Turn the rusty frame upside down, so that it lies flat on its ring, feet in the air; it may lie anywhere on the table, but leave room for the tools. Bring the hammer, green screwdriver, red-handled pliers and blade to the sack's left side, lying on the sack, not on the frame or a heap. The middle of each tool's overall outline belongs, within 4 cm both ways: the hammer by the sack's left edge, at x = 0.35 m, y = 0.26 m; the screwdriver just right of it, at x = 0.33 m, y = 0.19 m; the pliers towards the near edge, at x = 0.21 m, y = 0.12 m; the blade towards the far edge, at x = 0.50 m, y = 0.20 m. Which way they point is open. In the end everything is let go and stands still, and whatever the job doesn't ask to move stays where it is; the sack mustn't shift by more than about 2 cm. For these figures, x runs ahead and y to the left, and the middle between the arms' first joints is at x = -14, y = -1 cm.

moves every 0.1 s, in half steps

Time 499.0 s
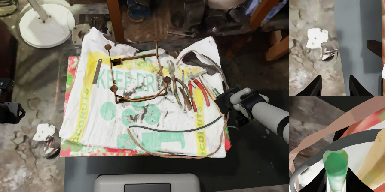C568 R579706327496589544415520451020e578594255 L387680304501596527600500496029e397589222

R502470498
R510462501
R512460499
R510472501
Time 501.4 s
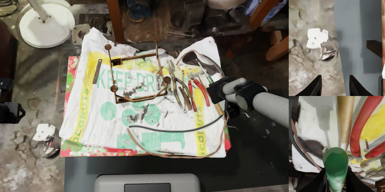C568 R563686336496583555409521463020e581580254 L387680304501596527600500496029e397589222

R287384604525514523490e446472539
R278370582523516521490e440466537
R269364553517516521490e436462536
R265362521509512522490e432460532
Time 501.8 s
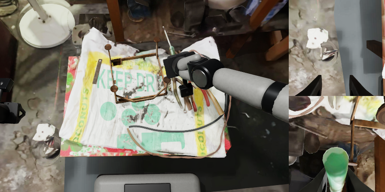C568 R521661349494575566403512478020e570573260 L387680304501596527600500496029e397589222

R273366488503510518490e429458528
R289376459499506512490e431458522
R312394434494502506490e433462516
R340410423492498504490e441466511
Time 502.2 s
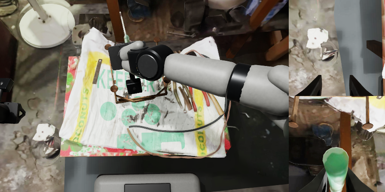C568 R483639340493576564401504484020e557566264 L387680304501596527600500496029e397589222

R376428423492496500490e450470507
R410448437494496498490e462478502
R446468461e474486501
R475486483e488494501
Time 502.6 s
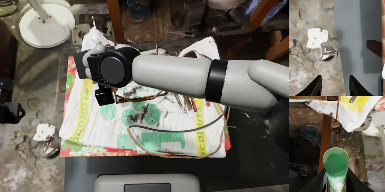C568 R468630329492579561402505481020e550562265 L387680304501596527600500496029e397589222

R490494497
R496496502
R496496502
R496498502
R496498502
R496498502
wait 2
R498504502e498506502
R492522502498500502490e496524508
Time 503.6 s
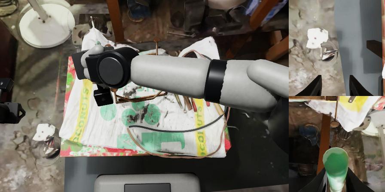C568 R467630330492579561402504482020e550563265 L387680304501596527600500496029e397589222

R486550503496502502490e491550513
R482582499492502500490e485576517
R473604489490502501490e481596515
R467616482490502503490e476610509
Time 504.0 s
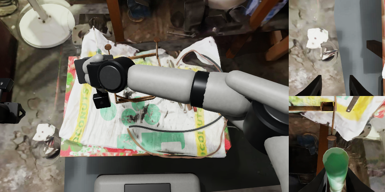C568 R464645331492580559401502484020e547577268 L387680304501596527600500496029e397589222

R462630468488502503490e472620500
R462638456486504503490e467626490
R459638446484506503490e461624478
R456632436484508501490e456618468
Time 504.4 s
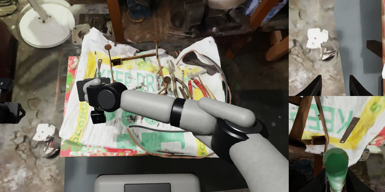C568 R459671324494584553401500489020e541600265 L387680304501596527600500496029e397589222

R456622428484508501490e456608460
R456608424484506501490e458594456
R460590426486506501490e462578456
R466572434488506501490e466562460
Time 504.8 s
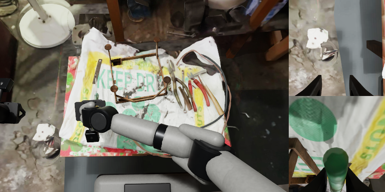C568 R452692312498589546400500495020e534617258 L387680304501596527600500496029e397589222

R473552445490504501490e474544467
R482530467494502500490e483526479
R489508487e492510492
R494498496
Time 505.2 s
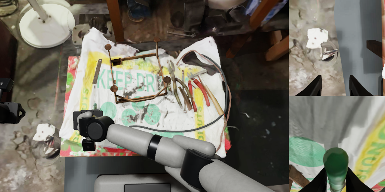C568 R450698306498591542400500497020e531623254 L387680304501596527600500496029e397589222

R496496498
R496498498
R496498498
R496498498
R496498498
hold
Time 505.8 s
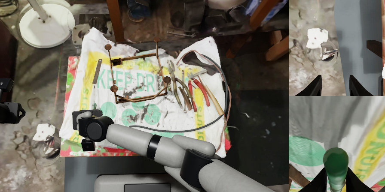C568 R449697306498591542400499497020e531623254 L387680304501596527600500496029e397589222

hold
R500512500
R500524500
R500530498
R498530496
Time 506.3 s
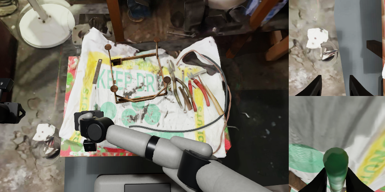C568 R450702306499590543400501496020e529623253 L387680304501596527600500496029e397589222

R494526498
R494516498
R496512500
R496512502
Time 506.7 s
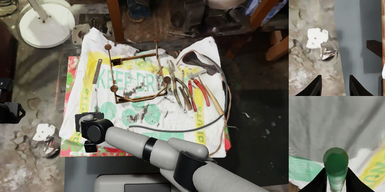C568 R450705306499591542400501496020e527623253 L387680304501596527600500496029e397589222

R498510500498500502520
R498504500498500502520
R496500500500500502519
hold
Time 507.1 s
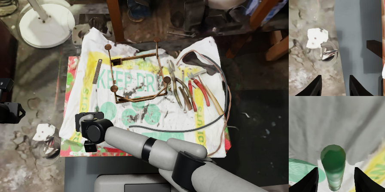C568 R449706306499591542400500496038e526623253 L387680304501596527600500496029e397589222

hold
hold
hold
R502490498
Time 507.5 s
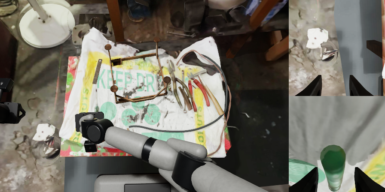C568 R449706306498591542400500496039e527623253 L387680304501596527600500496029e397589222

R502478496
R500468496
R506478500
R510480499
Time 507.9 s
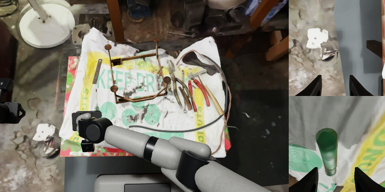C568 R448700306497590543400499496039e529623253 L387680304501596527600500496029e397589222

R508478496
R506472496
R506478496
R506490498
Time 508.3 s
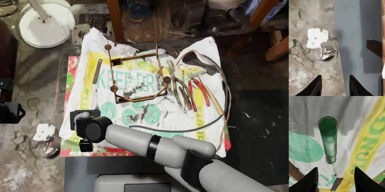C568 R448695305497590543400498496039e531623254 L387680304501596527600500496029e397589222

R508502498
R506504498
R506504498
R506502498
R504502498
R504502498
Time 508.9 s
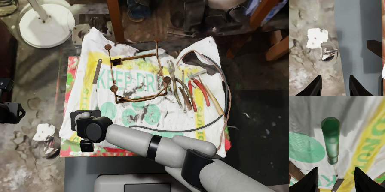C568 R449695305498590543400499496039e532622254 L387680304501596527600500496029e397589222

hold
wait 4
R508500504500496500500e508496504
R531504510504486500500e533486514
R563508521506472500500e563468525
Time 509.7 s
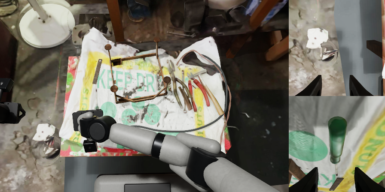C568 R451695305494590543401499488039e536620256 L387680304501596527600500496029e397589222

R601510525506462496500e590448533
R638502527502460492500e608424534
R657490520495462490500e614406528
R665476511492468492500e609396516
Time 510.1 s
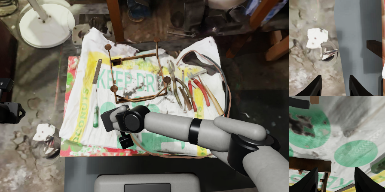C568 R476696306485591538408502460039e555606261 L387680304501596527600500496029e397589222

R654466504488476495500e594396503
R626464497488486495500e572412496
R578470500494494496500e542442494
R530486498e518476497
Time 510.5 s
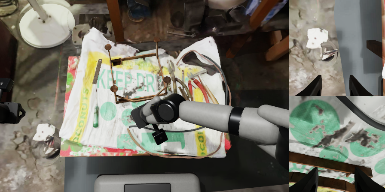C568 R499690307487594532412503453039e568591261 L387680304501596527600500496029e397589222

R498494496
R492500496
R494500496
R494502496
R494502498
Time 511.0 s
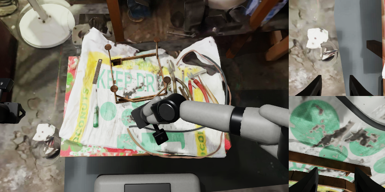C568 R499690306486594531412503452039e569591261 L387680304501596527600500496029e397589222

R496500498
R496500498
hold
R512504507e504500498
R554514527502502502500e518496493
